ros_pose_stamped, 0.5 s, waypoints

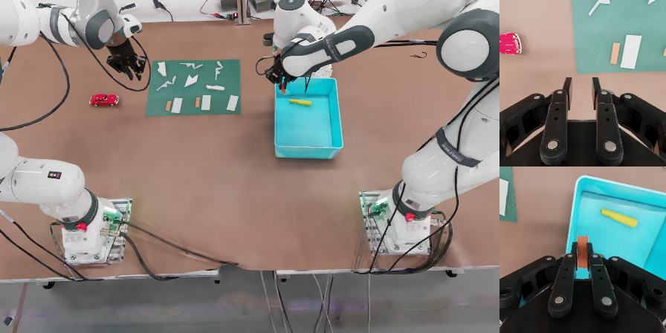R 434 -150 164, 6 -2 -100, 11 -99 3, 13. L 484 392 185, 0 1 -100, -5 -100 -1, 25. Camera -305 -22 1028, 43 0 -90, -3 -100 -2
right_pose: {position: {x: 0.4336, y: -0.1497, z: 0.1638}, orientation: {x: 0.998, y: 0.056, z: 0.027, w: 0.012}}
right_gripper: {position: 0.0130}
left_pose: {position: {x: 0.4835, y: 0.3924, z: 0.1845}, orientation: {x: -1.000, y: 0.024, z: -0.001, w: 0.003}}
left_gripper: {position: 0.0250}

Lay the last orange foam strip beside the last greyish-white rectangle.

right_pose: {position: {x: 0.4857, y: 0.0347, z: 0.1366}, orientation: {x: 0.999, y: -0.050, z: -0.001, w: 0.000}}
right_gripper: {position: 0.0000}
left_pose: {position: {x: 0.4836, y: 0.3923, z: 0.1845}, orientation: {x: -1.000, y: 0.024, z: 0.000, w: 0.003}}
left_gripper: {position: 0.0243}
